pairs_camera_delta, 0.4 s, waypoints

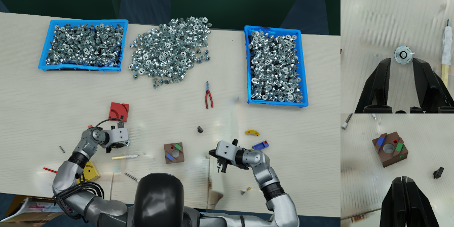R 145 137 1016, -74 -4 68, 32 -90 30, 0. L -187 111 1150, 50 19 85, 13 95 -29, 25. Camera 1158, 1 -31 -95

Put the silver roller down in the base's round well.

R: position x=+3 y=+0 z=+1 rotation rx=-0.6 ry=+0.9 rz=+0.3 | L: position x=+6 y=+5 z=+9 rotation rx=-0.4 ry=+0.3 rz=+0.5 grip=-1
